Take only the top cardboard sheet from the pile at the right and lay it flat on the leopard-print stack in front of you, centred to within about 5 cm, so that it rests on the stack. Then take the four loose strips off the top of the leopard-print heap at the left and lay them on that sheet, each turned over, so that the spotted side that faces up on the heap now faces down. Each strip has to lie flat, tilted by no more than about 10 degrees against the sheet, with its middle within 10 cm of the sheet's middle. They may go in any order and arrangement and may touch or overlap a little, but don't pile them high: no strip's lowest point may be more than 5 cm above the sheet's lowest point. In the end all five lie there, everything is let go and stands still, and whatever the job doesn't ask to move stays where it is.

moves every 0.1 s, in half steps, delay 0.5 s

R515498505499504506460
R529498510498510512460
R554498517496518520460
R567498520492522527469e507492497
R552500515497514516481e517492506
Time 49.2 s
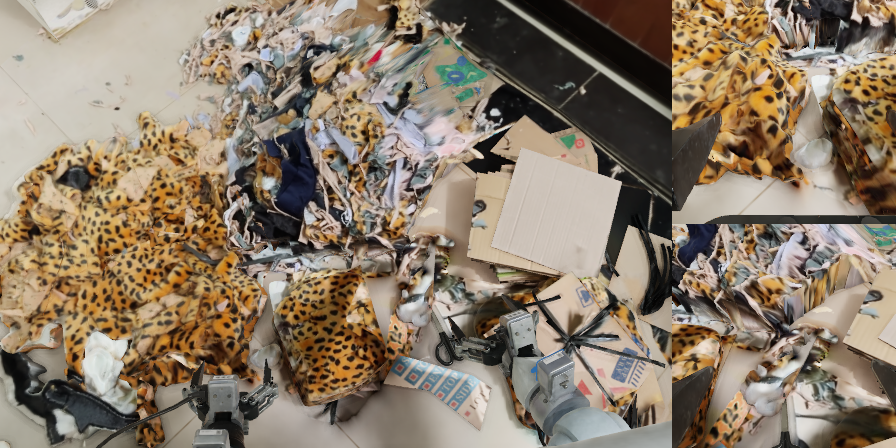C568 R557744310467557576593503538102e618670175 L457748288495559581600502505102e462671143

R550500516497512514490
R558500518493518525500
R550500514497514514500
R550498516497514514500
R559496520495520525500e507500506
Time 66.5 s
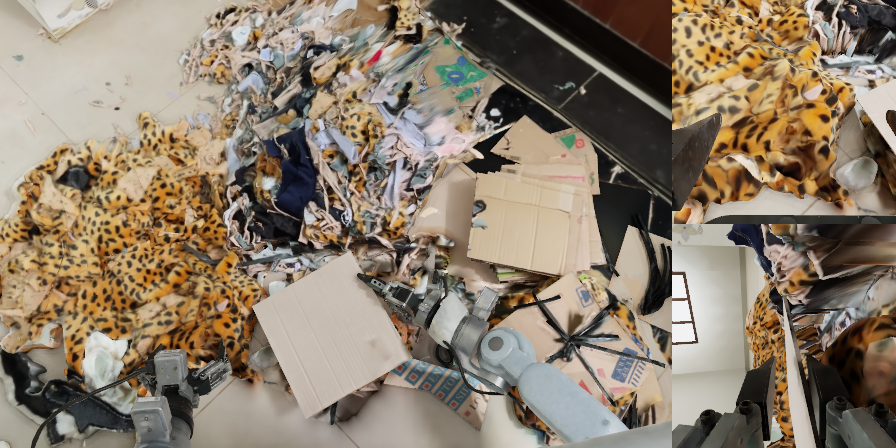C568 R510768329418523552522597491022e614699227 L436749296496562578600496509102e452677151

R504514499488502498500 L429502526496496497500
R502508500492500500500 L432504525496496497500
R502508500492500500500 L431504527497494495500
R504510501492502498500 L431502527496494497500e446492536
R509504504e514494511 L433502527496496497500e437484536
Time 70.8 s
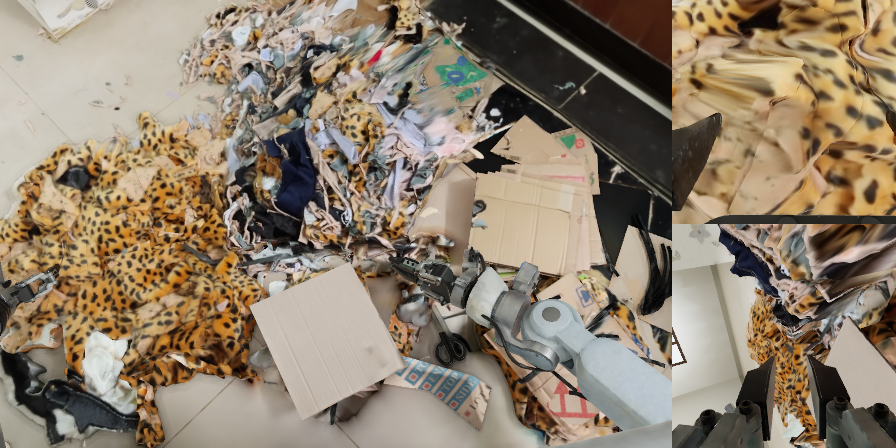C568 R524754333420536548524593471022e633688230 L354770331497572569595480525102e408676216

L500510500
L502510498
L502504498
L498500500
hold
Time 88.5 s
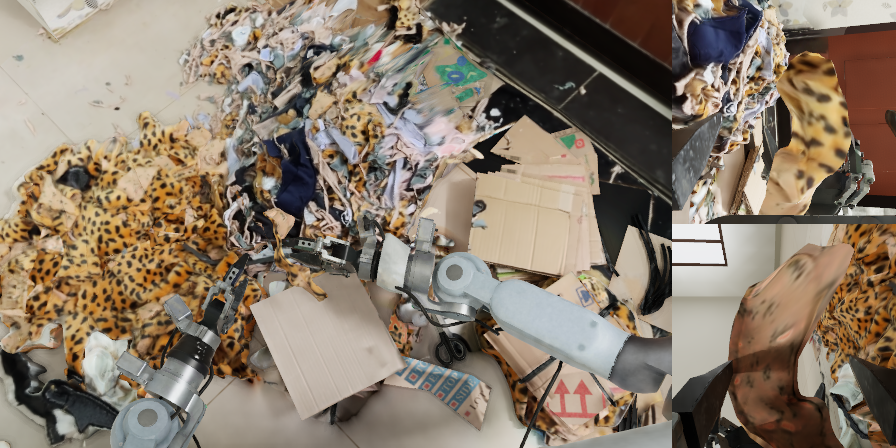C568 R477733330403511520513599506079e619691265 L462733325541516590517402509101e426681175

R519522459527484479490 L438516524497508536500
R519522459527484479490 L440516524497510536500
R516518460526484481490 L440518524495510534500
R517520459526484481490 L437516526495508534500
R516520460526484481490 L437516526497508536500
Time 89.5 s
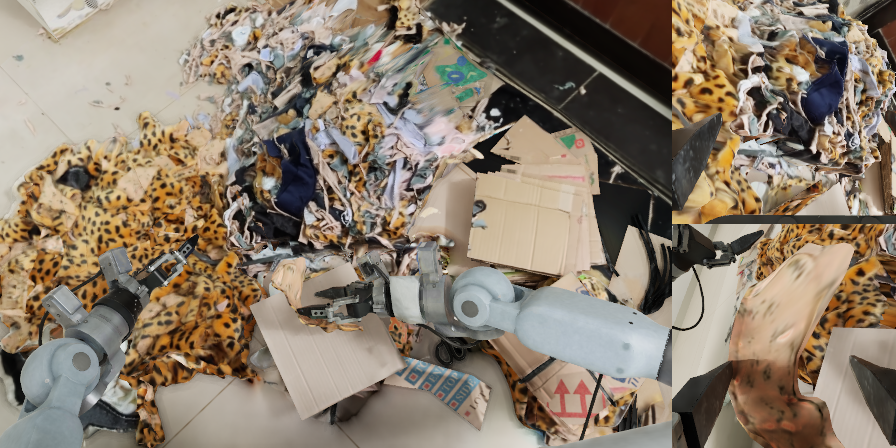C568 R485746308409541505536574557078e630681268 L430741337535547581574433507101e409673191

R517522459526484481490 L439514526497508534500
R517520457526482481490 L438516524497508534500
R519520457524484481490 L435520525495508534500
R517520459524484481490 L433522527495508534500
R510510473515490489490 L459514518498506520500
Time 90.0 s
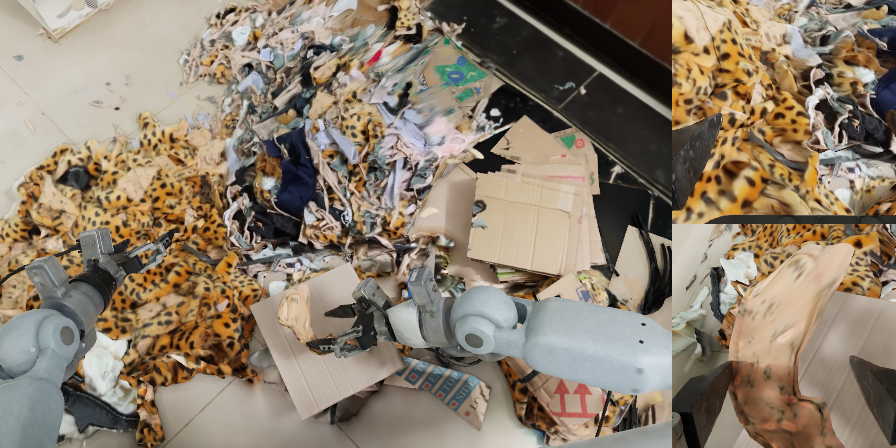C568 R490753298417555504538550578078e633679268 L415745343524559577592460502101e405670200

R507514477512492490490 L468524518500504512500
R512526480517490487490 L461540522499504514500
R510528471515490487490 L452544523497502516500
R506516481509494494490 L469526512498502510500
R500522490 L480522510
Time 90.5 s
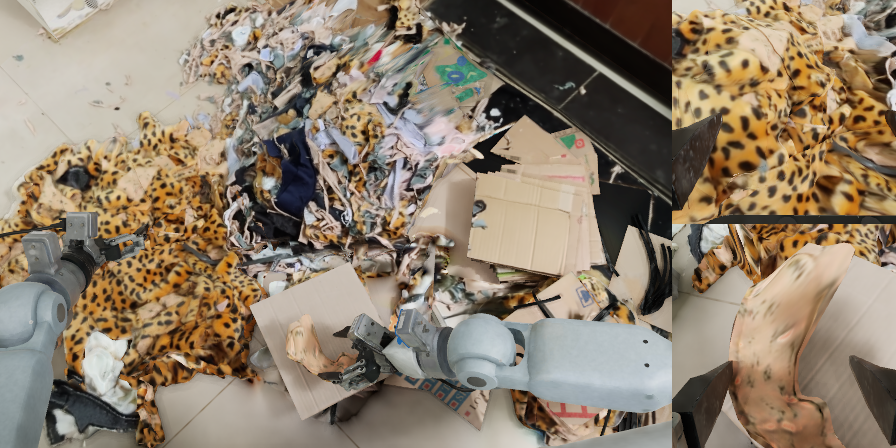C568 R494759287426567507532526591078e635677268 L399749349511567574599489495101e403669209

R501532496502498498490 L483528511
R505538497 L484532509
R503530496 L484524507
R505526497500500498490 L487520505
R502520498 L491516506
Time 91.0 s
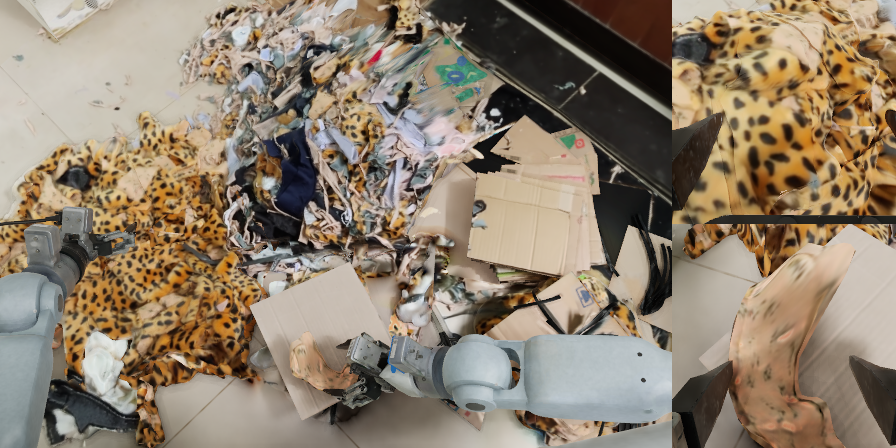C568 R496764283431572511528513595078e633678268 L391756354506568573600500492101e405671216

R502518498502498498490 L493514505
R502516500 L493512505
R502518498 L493514505
R502516498 L495514505
R502510498 L498508502
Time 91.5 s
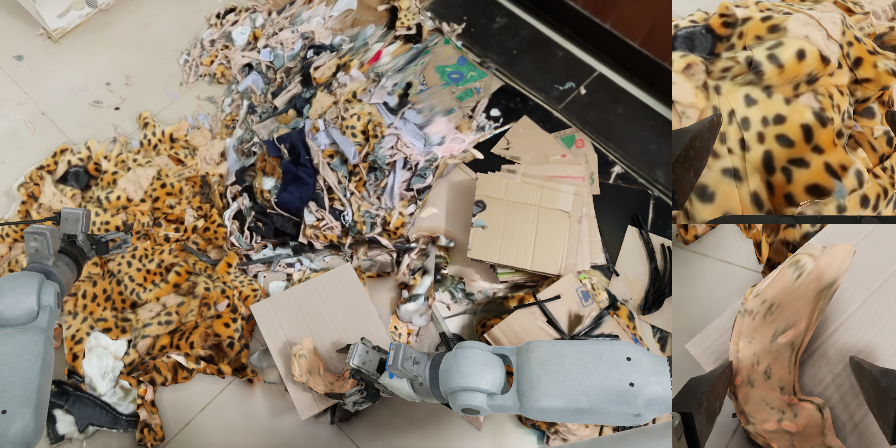C568 R496771282432573511528512595078e632680268 L388762356506568573600500492101e407673221

R502504498
hold
hold
R500502500500500498524 L498506502
R500502500500500498524 L492512500
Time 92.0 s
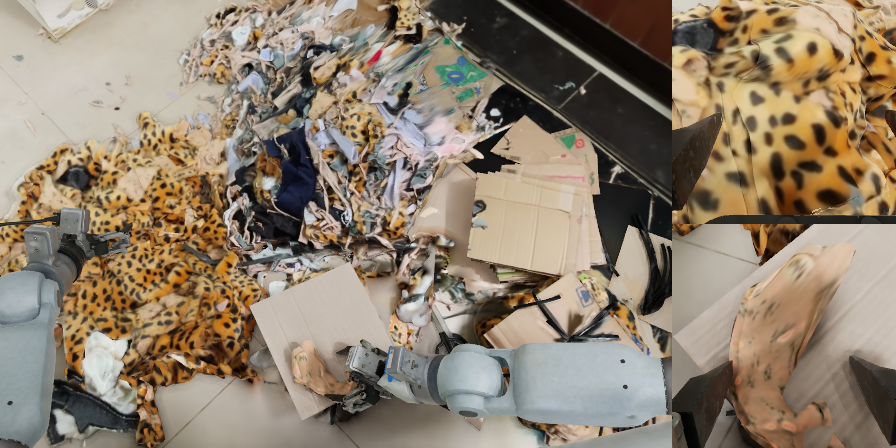C568 R497775282432573511527511596078e631681268 L386765357506568573600500492101e408674224

R500500502500500500519 L494518501
R502500502500500500506 L498518502
L502516502
L500510500
L498510500
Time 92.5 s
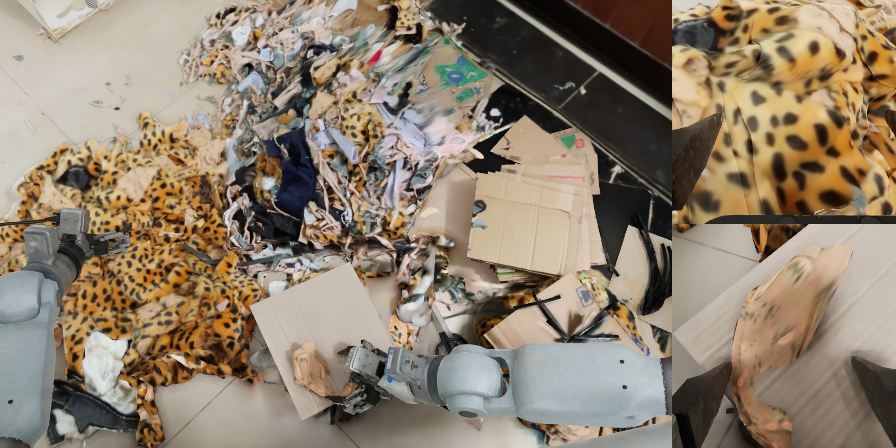C568 R497775282433573511527510596088e630681268 L386766357506568573600500492101e408675224

L500514502
L502510500
L502504498
hold
hold
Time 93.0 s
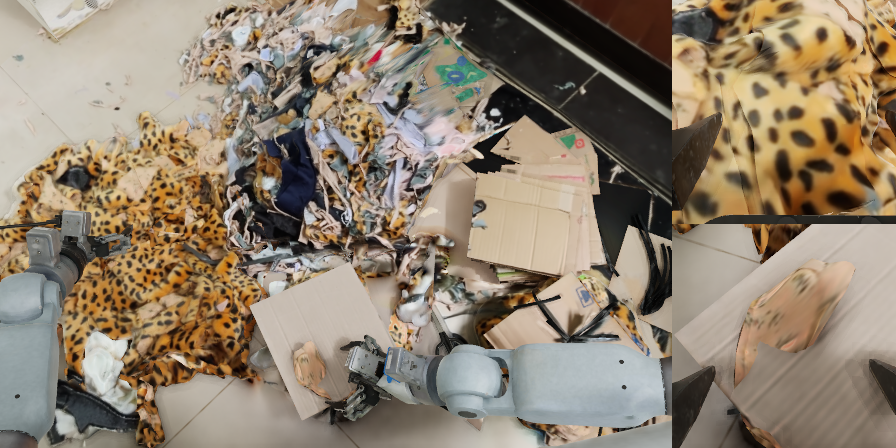C568 R497775282433573511527511596100e630682268 L385769357506568573600500492101e410676227

hold
hold
hold
hold
hold
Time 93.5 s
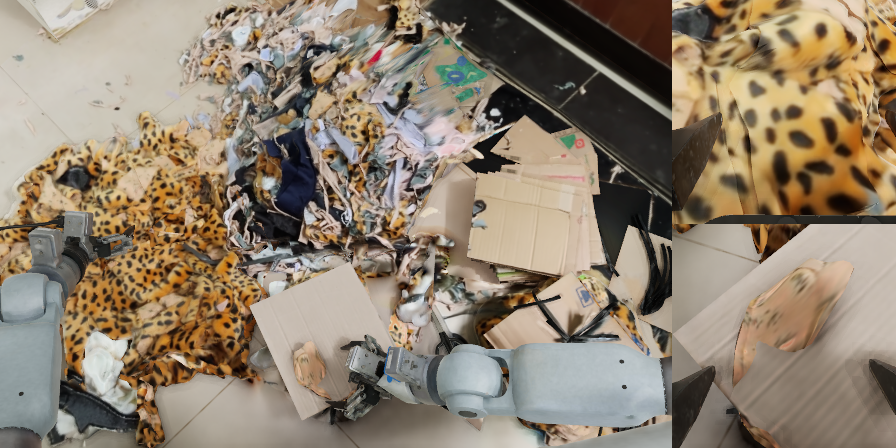C568 R497775282433573511527510596100e630682268 L385770358506568573600500492101e410676228

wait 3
L500500502500500500461
L500500500500500500460
L500500500500500500469
L500500500500500500486
L500500500500500500486
L500500500500500500486
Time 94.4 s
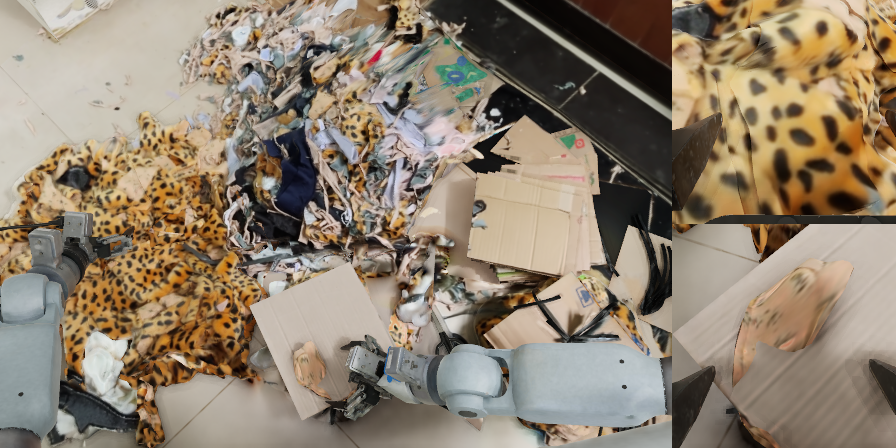C568 R497775282433573511527510596100e630681268 L385770357506568573600500492097e410676227

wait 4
R500480500 L500490500
R500462500 L500478500
R495436503499502504500 L500454498
R493420505 L502436498
R491432514492506509500 L515428495501500494490
R487446524485510515500 L530428492502500488490
R494462529483510515500 L535434489503500486490
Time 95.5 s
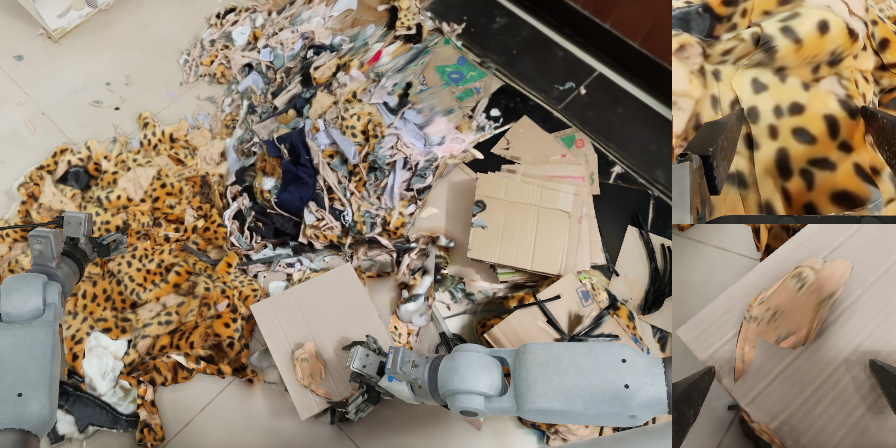C568 R497773282433574511527511596100e631681268 L385769357506569573600500492076e409675226

R495470536480512516500 L548450483503498478490
R494476540478516518500 L562464478502494470490
R498488530485512511500 L547484481500496480490
R499488526485510511500 L547488481501496478490
R494482529478514518500 L557484479503494468490
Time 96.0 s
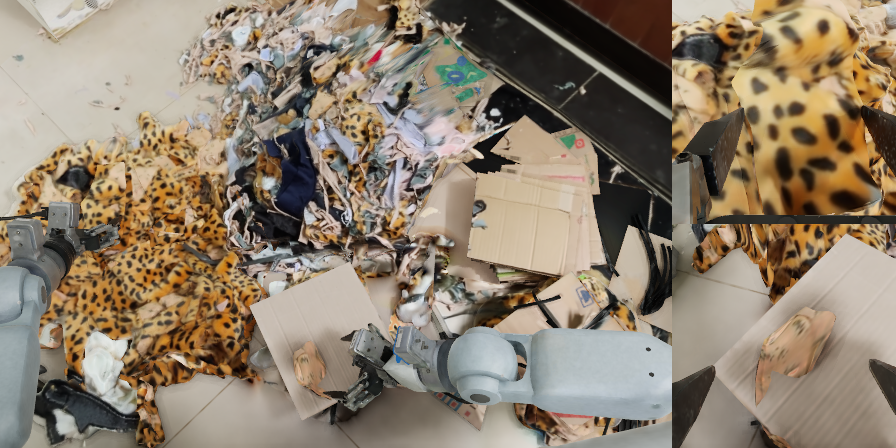C568 R496759284429570508531521593100e635677268 L387754355509568573600494494076e404671219

R500490529485510511500 L542492482502498480490
R501492527483510511500 L545492481502498480490
R494482529476514517500 L557482479502494470490
R498488528485510511500 L542490482501496478490
R497490526485510511500 L544492483501496478490
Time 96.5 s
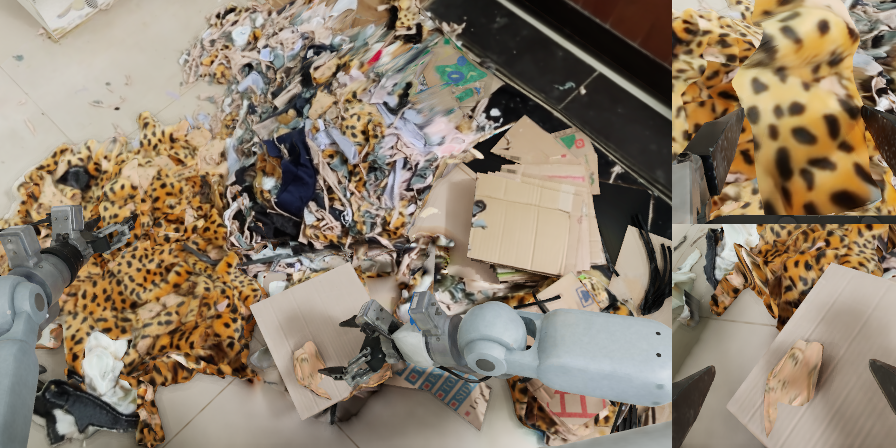C568 R494752292420560504536542584100e637675268 L400747351520563575596471498076e403669211

R492482529478514518500 L559484480502494470490e499496473
R497490526485510511500 L545492481502496480490e496490481
R497490526485510511500 L543496478500496480490
R492480529476514517500 L558486477500494469490
R495488524485510511500 L546494483500496480490
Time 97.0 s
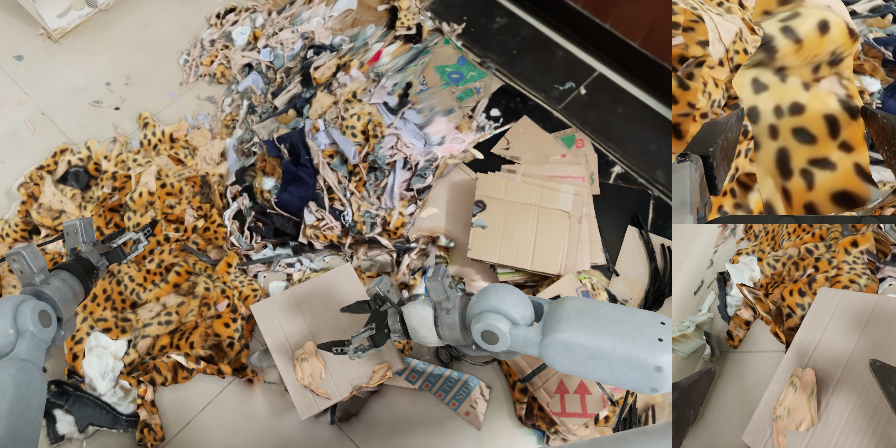C568 R494749299414551503537559572100e637675267 L411744346530557576587451502076e405671204

R497492524485510511500 L547492481503496478490
R492482529476514517500 L555482479505494468490
R495490524483510511500 L545492481501496478490e504498482
R495490524485510511500 L544492483501496478490e503498484
R492482529478514518500 L555484479502494472490
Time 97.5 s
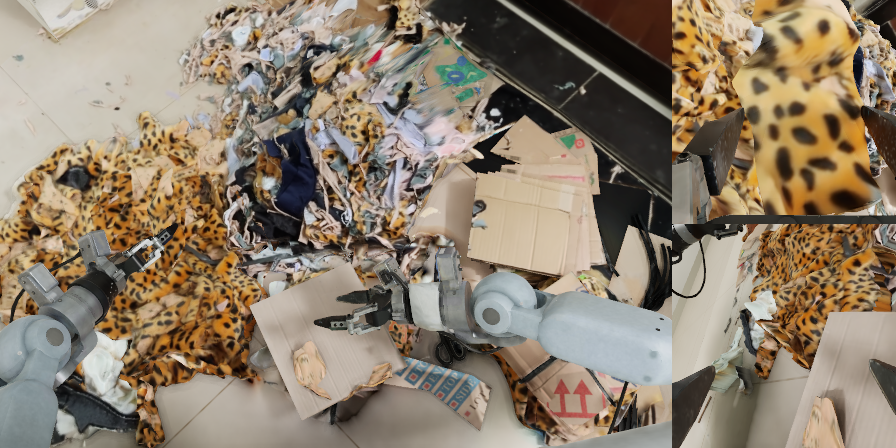C568 R492744306408540505535575556100e636677266 L424742341539548579574433505076e405671198

R496490522483510511500 L547494481501496478490
R497492522483510511500 L549492480503496478490
R494482529478512518500 L555480481504494470490
R496490522485508511500 L547490481501496478490
R495492524483510511500e487520483 L545490481501496478490
